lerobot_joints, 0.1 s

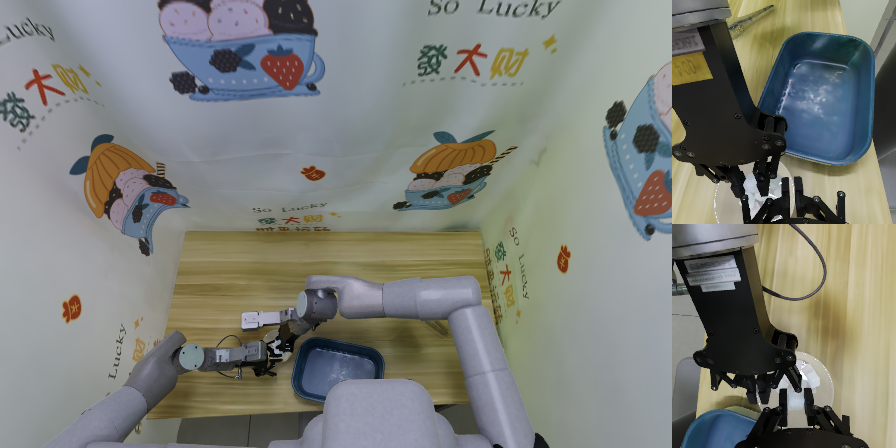R joints 87 -6 -106 -78 81 44 15, 300 222 109, -11 47 -88, 99 7 -9, 17. L joints 19 103 25 -112 -44 -20 -37, 260 231 99, 9 -76 -65, -100 -6 -7, 5. Camera 35 55 1272, 47 0 -88, -5 -100 -2
{"right_j1.pos": 87.1, "right_j2.pos": -6.2, "right_j3.pos": -106.0, "right_j4.pos": -78.4, "right_j5.pos": 81.0, "right_j6.pos": 44.2, "right_j7.pos": 15.0, "right_grip.pos": 24, "left_j1.pos": 19.0, "left_j2.pos": 102.6, "left_j3.pos": 25.0, "left_j4.pos": -112.5, "left_j5.pos": -44.3, "left_j6.pos": -20.3, "left_j7.pos": -37.4, "left_grip.pos": 7}

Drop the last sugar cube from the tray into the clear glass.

{"right_j1.pos": 87.1, "right_j2.pos": -6.2, "right_j3.pos": -105.9, "right_j4.pos": -78.4, "right_j5.pos": 81.0, "right_j6.pos": 44.2, "right_j7.pos": 15.0, "right_grip.pos": 43, "left_j1.pos": 19.0, "left_j2.pos": 102.6, "left_j3.pos": 25.0, "left_j4.pos": -112.5, "left_j5.pos": -44.3, "left_j6.pos": -20.3, "left_j7.pos": -37.4, "left_grip.pos": 0}
